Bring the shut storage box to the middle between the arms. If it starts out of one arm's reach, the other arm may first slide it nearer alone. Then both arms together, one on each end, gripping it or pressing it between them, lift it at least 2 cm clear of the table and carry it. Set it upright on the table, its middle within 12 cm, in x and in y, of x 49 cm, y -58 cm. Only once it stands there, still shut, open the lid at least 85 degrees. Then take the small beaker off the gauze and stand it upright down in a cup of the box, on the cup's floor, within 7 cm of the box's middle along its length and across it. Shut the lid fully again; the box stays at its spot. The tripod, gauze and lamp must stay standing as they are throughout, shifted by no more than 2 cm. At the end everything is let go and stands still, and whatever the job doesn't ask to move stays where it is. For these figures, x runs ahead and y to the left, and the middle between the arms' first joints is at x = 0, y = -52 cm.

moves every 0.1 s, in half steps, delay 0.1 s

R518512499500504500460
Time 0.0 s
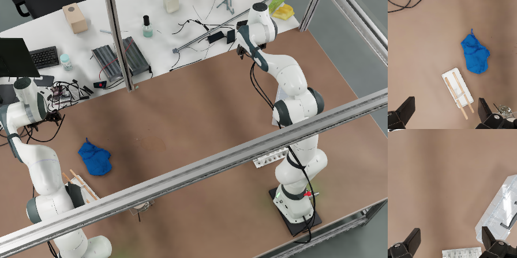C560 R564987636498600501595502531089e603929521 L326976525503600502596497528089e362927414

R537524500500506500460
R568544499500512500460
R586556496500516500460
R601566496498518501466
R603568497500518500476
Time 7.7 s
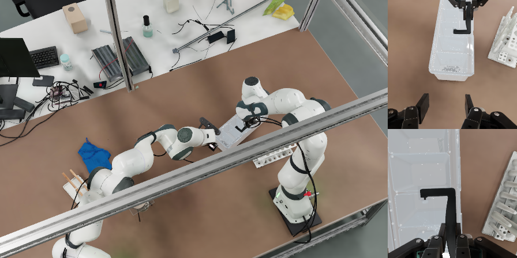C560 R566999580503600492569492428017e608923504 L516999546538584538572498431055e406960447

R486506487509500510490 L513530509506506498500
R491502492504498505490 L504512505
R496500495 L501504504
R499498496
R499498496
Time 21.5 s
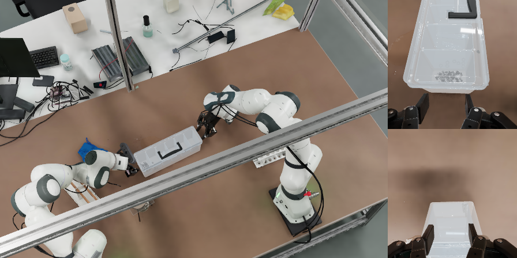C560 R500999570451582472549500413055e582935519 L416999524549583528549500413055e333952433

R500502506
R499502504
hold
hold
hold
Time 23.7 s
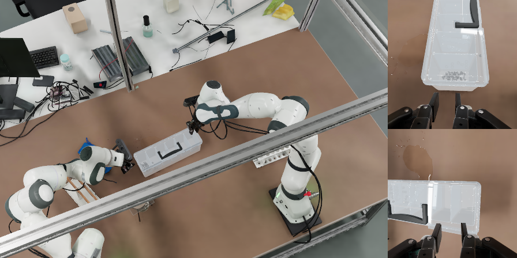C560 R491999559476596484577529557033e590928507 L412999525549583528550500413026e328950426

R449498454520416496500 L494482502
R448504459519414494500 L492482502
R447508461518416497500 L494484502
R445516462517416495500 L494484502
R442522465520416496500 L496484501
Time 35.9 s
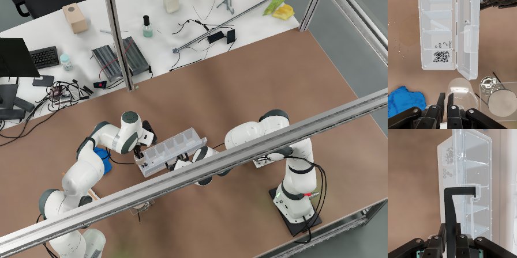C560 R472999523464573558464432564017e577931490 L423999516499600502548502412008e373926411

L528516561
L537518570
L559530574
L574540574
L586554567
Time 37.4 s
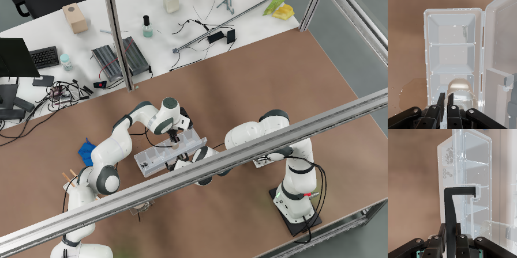C560 R472999523464573558464432564017e577931490 L464999553500600502548501412008e391970458

L498504492
L500506492
L500506492
L501504496
hold
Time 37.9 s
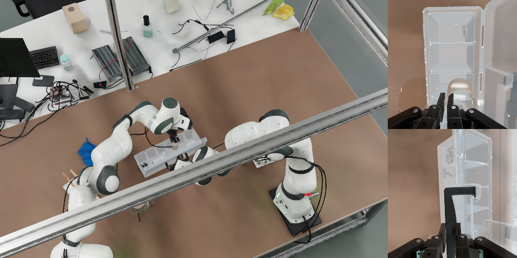C560 R472999523464573558464432564017e577931490 L464999552500600501548501412008e391970458

hold
hold
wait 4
L498512499
L498522499500498500493
L498542501
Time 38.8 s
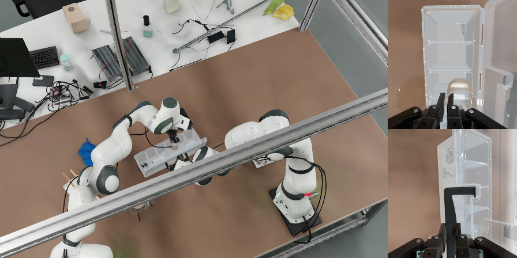C560 R472999523464573558464432564017e577931490 L464999552500600499548500412008e390971458

L499552502
L501560502
L501560502
L501560502
L501560502
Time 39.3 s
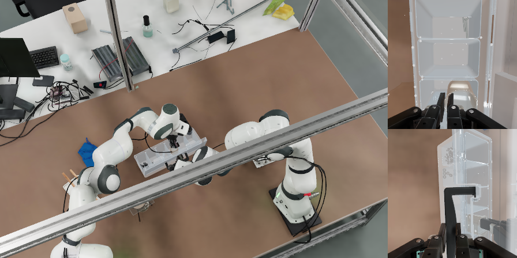C560 R472999523464573558464432564017e577931490 L463999551500600499549499413008e390975460

L501558502
L501554502
L501536504
L501520504
L499506502502500501514
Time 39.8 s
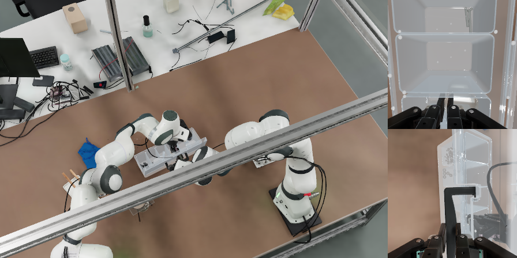C560 R472999523464573558464432564017e577931490 L463999551500600499549499413008e391981462

L498506501501500502512
L498506501500500500512
hold
L497502505
L497502505
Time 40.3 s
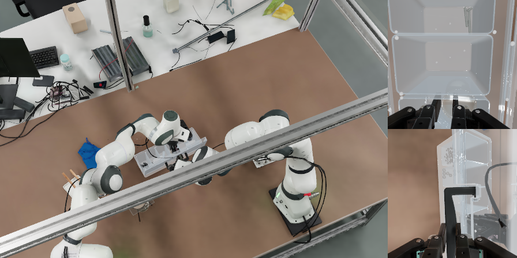C560 R472999523464573558464432564017e577931490 L464999551500600499549499413020e391981462

L497502505
L497502505
L499502502
hold
hold
L501486502
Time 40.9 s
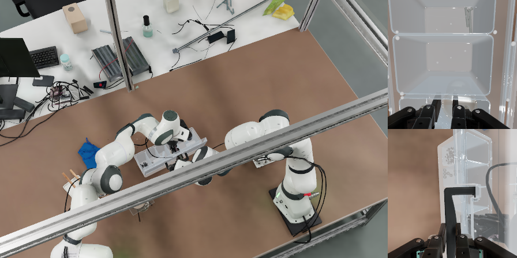C560 R472999523464573558464432564017e577931490 L463999551500600499549499413020e391981462

L501470502
L498434501
L500408494
L503394489
L503396489
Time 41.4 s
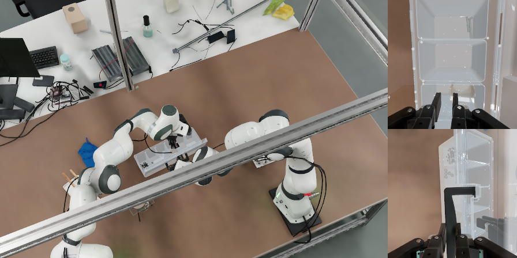C560 R472999523464574557464432564017e577931490 L463999553500600501549500413020e390976460

L503424489
L504446491
L505480490
L504492491
L504496491
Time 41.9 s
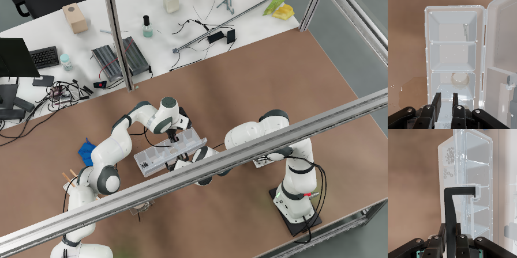C560 R472999523464573558464432564017e577931490 L463999553500600500549500413020e391970458

L504496491
L504496491
L505496490
L502496493
L501496498
hold
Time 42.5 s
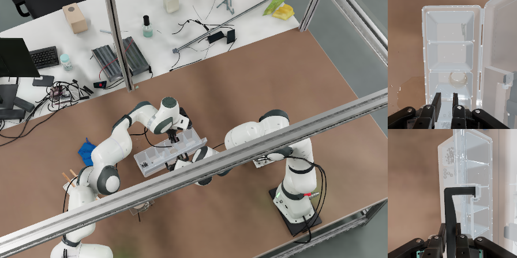C560 R472999523464573558464432564017e577931490 L463999552500600500548500412020e390969458

hold
hold
L485488492501500498540
L470476484503500497540
L444460471506500492540
L431456462507500490540
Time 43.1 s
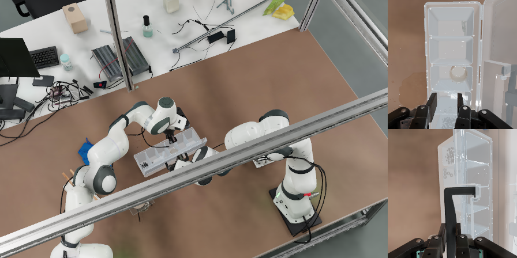C560 R472999523464573558464432564017e577931490 L459999550502600501549500413037e385963455

L420458453507500488540
L416460447506500486538
R499498502498500499490 L415468446506500486529
R497496505493500498490 L412474442509500487520
R495492510490500495490 L421482444507502490511
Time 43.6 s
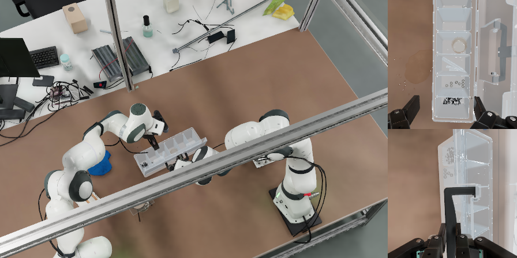C560 R472999523465574557464433565017e577931490 L438999539513599507550500413083e366942438

R493492512488500493490 L429486448507502490500
R492492515485500492490 L440486457505502490500
R492494515483500490490 L441488461505500490500
R490494517483500490490 L450488465504500493500
R490496517483500490490 L455490467505500494500
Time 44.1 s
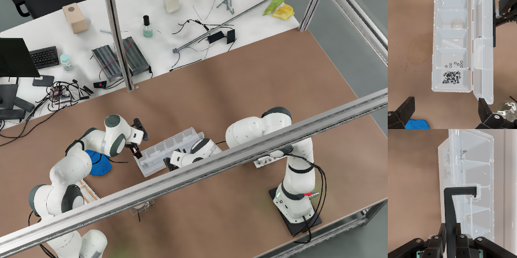C560 R470999526470583547460444572017e578930493 L420999527521597512549500413089e360929418

R490500517483500490490 L460490470505502494500
R489502520483500490490 L459490472504502493500
R489506520483500490490 L452490470504500493500
R489506520483502490490 L449488467506500492500
R489506518483502490490 L438486460508502491500
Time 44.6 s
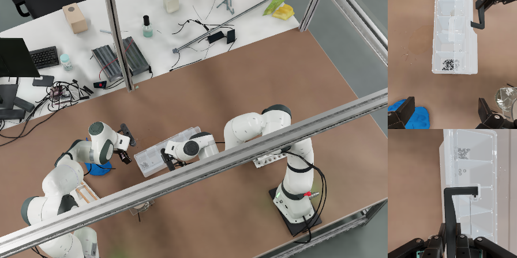C560 R468999531477591534455459580017e577931497 L408999520526596514549499413089e356926405

R489508518483500490490 L431484456507502490500
R489512518481500491490 L441486463506500492500
R489512518481500491490 L459490472505500494500
R488514516482500489490 L488494487
R490516515482500489490 L499496498
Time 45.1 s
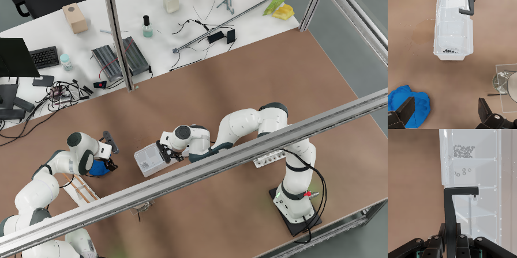C560 R466999534485597519453476585017e574934501 L394999511533593518549500413089e337930392

R490520515483500490490
R491520513483500490490
R493522510483502490490
R494520508483502490490
R495520506485502492490
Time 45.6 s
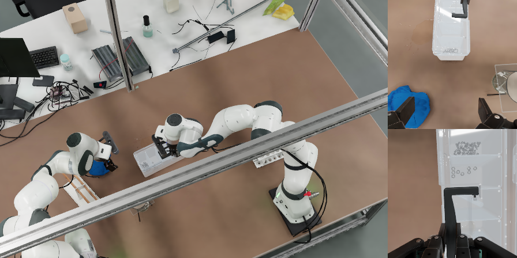C560 R464999538494600503451494587017e569939507 L394999511533593518549500413089e337931391

R497518503490500493490
R498514501492500494490
R500512500493500496490
R500508500498502499490
R499508498502502501490
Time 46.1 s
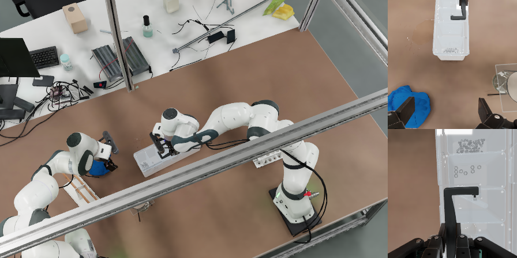C560 R463999538498600495451503587017e566942511 L394999511533593519549500413089e337931391

R499508498
R499506498
hold
hold
hold
